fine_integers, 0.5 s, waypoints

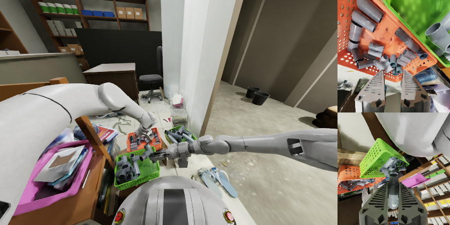R 404 121 197, 11 89 -44, -87 30 39, 36. L 645 295 109, 33 47 -82, -83 56 -1, 65. Base. Camera 39 23 759, 84 0 -54, 0 -100 0
40359,12052,19724,-10768,19656,11386,3608,64496,29472,10926,-12055,22704,3642,6487,0,0,0

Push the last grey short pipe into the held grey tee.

40356,12054,19725,-10767,19652,11396,0,64635,29344,10321,-11856,22814,3626,6635,0,0,-2
